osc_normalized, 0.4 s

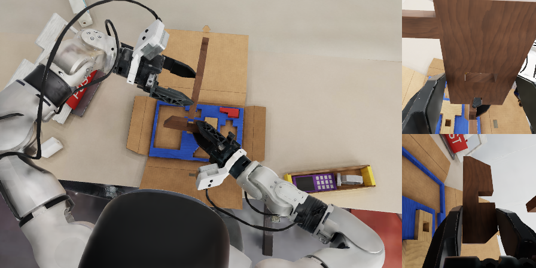R 265 19 100, 56 82 -13, 33 -8 94, 32. L 308 42 209, -5 -94 -33, -94 -7 34, 64. Camera 83 -21 684, 29 6 -96, 19 -98 0

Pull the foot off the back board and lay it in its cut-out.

[-0.010, -0.034, -0.024, -0.032, 0.149, 0.013, 1.00, -0.139, 0.240, -0.120, 0.002, -0.002, 0.012, 0.45]
